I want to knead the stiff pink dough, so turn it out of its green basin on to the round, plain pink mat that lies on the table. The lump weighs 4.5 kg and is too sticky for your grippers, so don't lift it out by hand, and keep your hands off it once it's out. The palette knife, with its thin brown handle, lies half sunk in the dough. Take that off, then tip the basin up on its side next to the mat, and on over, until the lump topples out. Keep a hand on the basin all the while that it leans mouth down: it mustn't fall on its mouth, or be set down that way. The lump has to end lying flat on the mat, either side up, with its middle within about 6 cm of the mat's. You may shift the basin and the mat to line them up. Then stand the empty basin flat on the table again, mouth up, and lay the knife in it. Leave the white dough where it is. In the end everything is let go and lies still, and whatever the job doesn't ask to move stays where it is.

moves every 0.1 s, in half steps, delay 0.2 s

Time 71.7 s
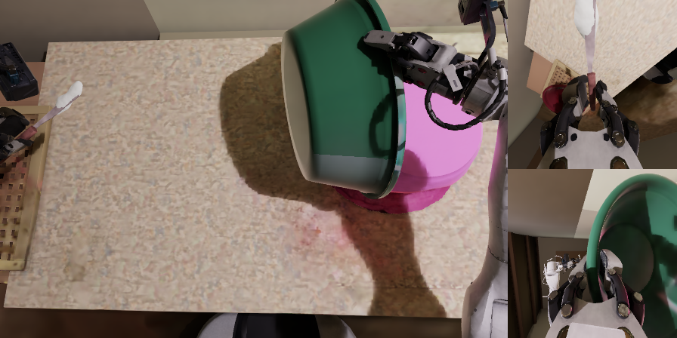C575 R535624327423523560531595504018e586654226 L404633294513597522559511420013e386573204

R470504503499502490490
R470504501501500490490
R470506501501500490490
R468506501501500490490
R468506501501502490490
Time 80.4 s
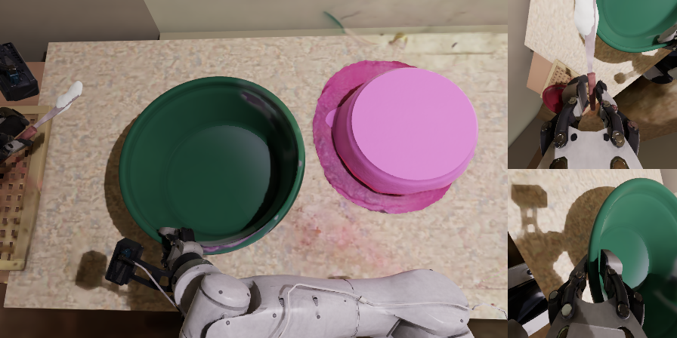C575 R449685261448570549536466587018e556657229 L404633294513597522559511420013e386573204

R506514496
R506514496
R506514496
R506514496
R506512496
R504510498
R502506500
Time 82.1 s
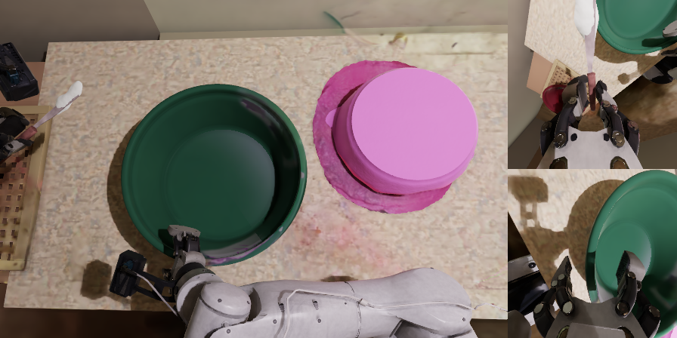C575 R450686258450574546533467588093e558655231 L404633294513597522559511420013e386573204

R554396515504500504509
R578416517e579438529
R594430522e596432524
R595426526506500501500
R592428522
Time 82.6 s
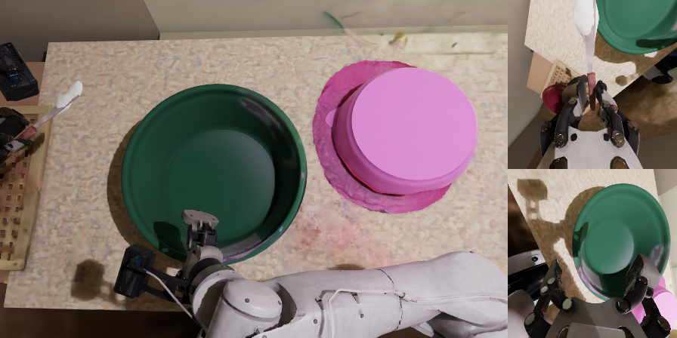C575 R463666259450574545532467589120e567644237 L404633294513597522559511420013e386573204

R592428520e595444490
R594428520e599434483
R596426524506502501500
R556450515506502503500
R519474508e529462491
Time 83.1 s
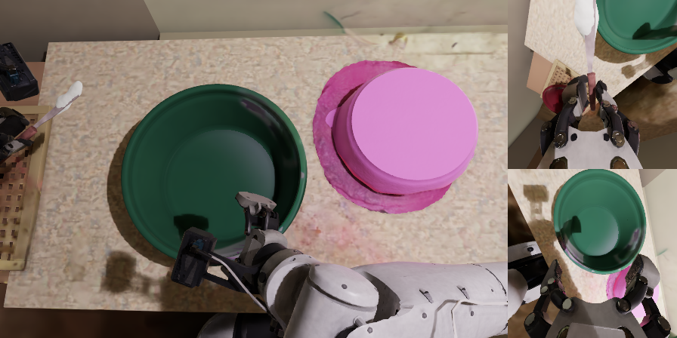C575 R487651264450574545532467589120e590631235 L404633294513597522559511420013e386573204

R500490498e514466499
R502492502
R498494498
R498494500
R498494500
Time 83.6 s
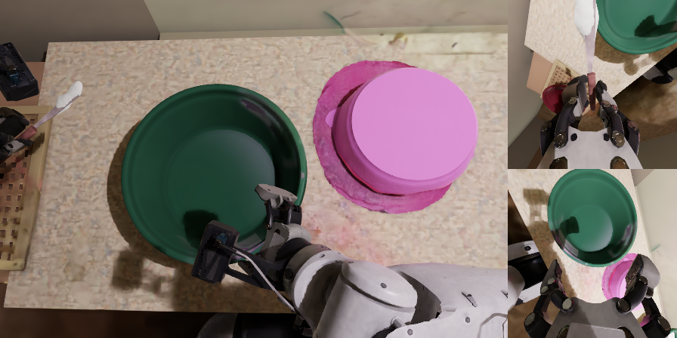C575 R493647265450573547533466588120e597626233 L404633294513597522559511420013e386573204

R498494500
R498496500
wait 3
L508510505498500502490e507498509
L536540519492500505490e527496538
L575582534487500511490e552498574
L614628538483502513490e577510602
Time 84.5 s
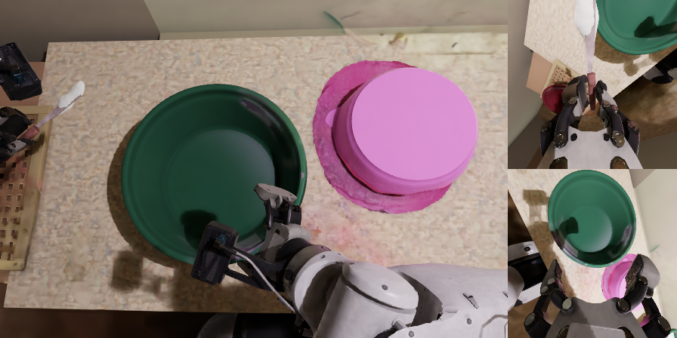C575 R492646265449572548533465588120e597626233 L405635295512597521559510420013e388573207

L647670530481508514490e596532616
L667700508481512514490e609558619
L677712481481514510490e614578607
L669698455482516504490e605588583
L640660444486514501490e583578557
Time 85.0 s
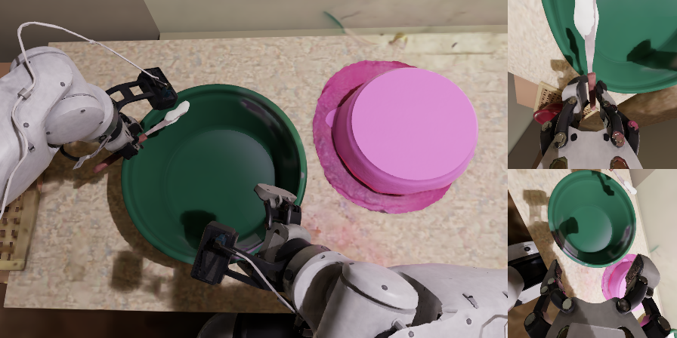C575 R492646265449572548533465588120e597626233 L439672302502600509555506417013e408579230

L589600456492508499490e553552530
L538542481e521524510
L506510497
hold
hold
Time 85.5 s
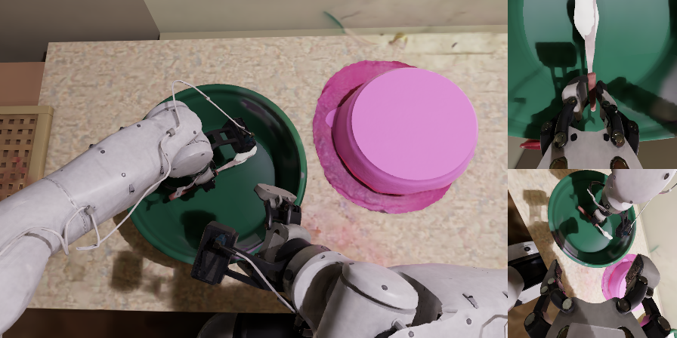C575 R492646265449572548533465588120e597626233 L463700294502600501549500413013e424594242

hold
L500526500e510512505
L500574500e529536514
L498588496e533544515
L493552493e519528508
L496514498
hold
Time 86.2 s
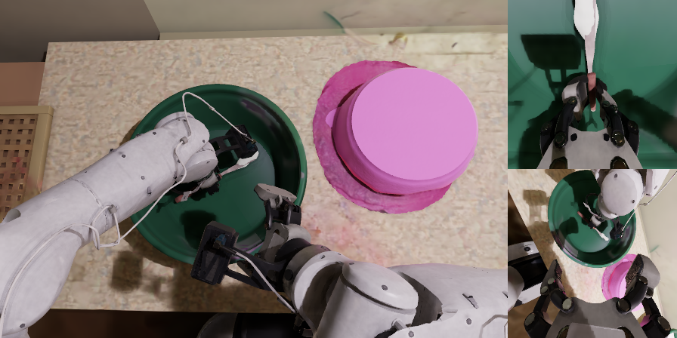C575 R492646265449572548533465588120e597626233 L463711294502600501549500413013e428598244

hold
hold
hold
L500500498500500500540
L500500500500500500540
L500498500500500500540
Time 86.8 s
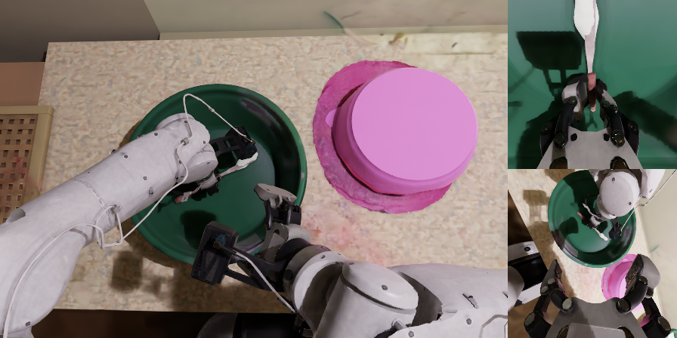C575 R492646265449572548533465588120e597626233 L463712294502600501549500413017e429599244

L500494500500500500540
L500478500500500502540e508476497
L500462500500500502530e506466496
L500432504502502500513
L498410502
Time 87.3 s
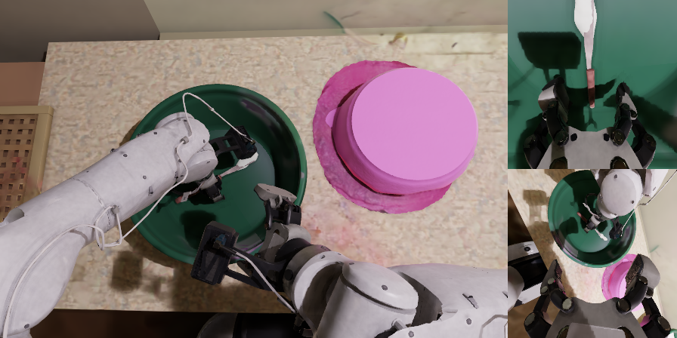C575 R492646265449572548533465588120e597626233 L463710294502600500549500413088e429596243

L500392504
L504386504
L504384504
L502384504
L502388504
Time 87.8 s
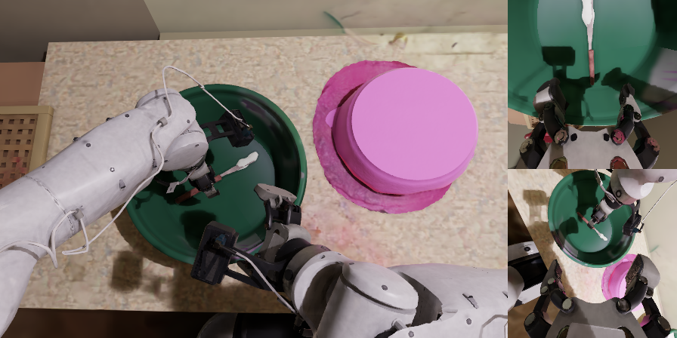C575 R492646265449572548533465588120e597626233 L463686293501600500549499413096e426583239

L503394506
L504436504
L503476506
hold
hold
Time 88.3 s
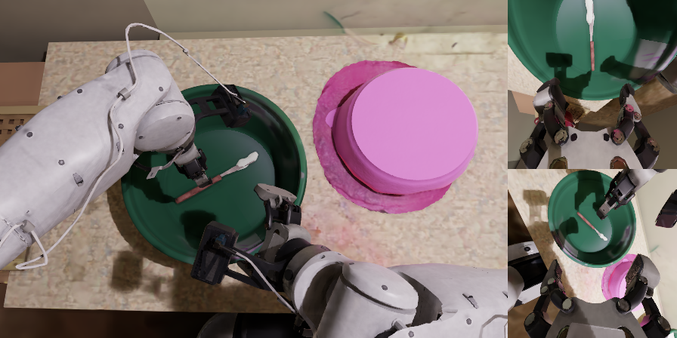C575 R492646265449572548533465588120e597626233 L463665294502600501548500412096e424573233

hold
hold
hold
hold
hold
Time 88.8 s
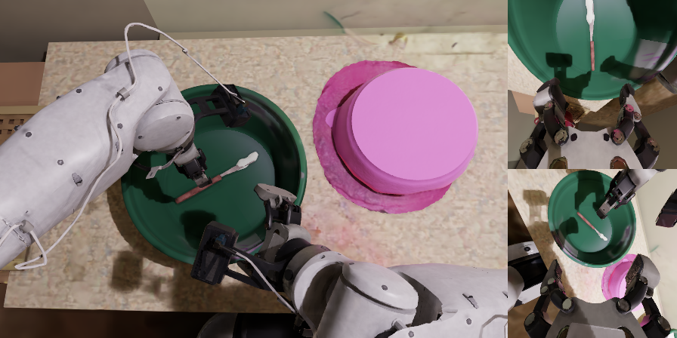C575 R492646265449572548533465588120e597626233 L463665294502600501548500413096e424573233

hold
hold
hold
hold
hold
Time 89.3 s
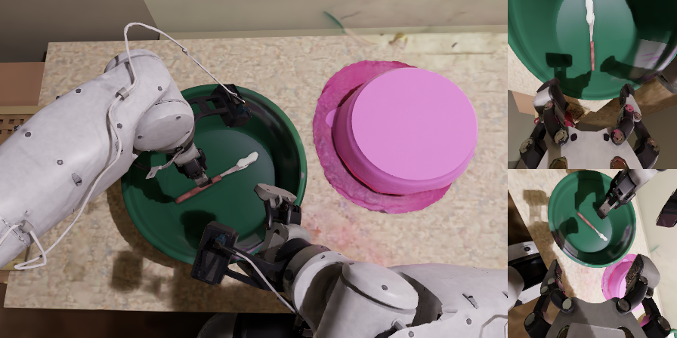C575 R492646265449572548533465588120e597626233 L463665294502600501548500413096e423573233

hold
hold
hold
hold
hold
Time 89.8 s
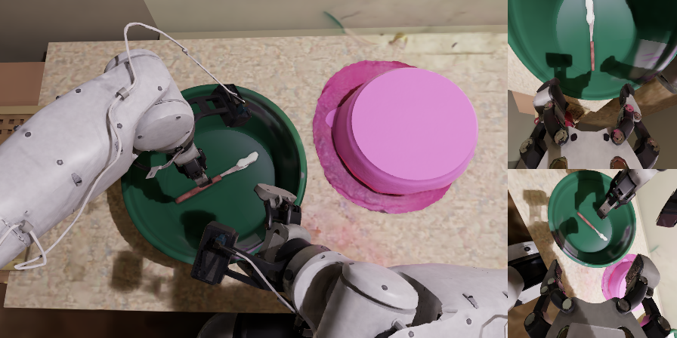C575 R492646265449572548533465588120e597626233 L463665294502600501548500413096e423573233

done
